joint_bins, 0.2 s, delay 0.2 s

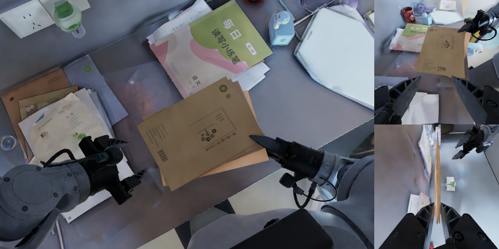R joints 19 46 -90 -111 -77 -8 -51, 174 -183 126, 81 59 -5, 5 3 100, 8. L joints 26 -8 -5 -137 -49 35 -30, 251 83 195, 10 -60 -79, -99 -16 0, 66. Camera 133 17 837, 20 -11 -97, -47 -88 0

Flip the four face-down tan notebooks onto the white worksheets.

128 128 128 128 128 128 128 0 128 128 128 128 128 128 129 205
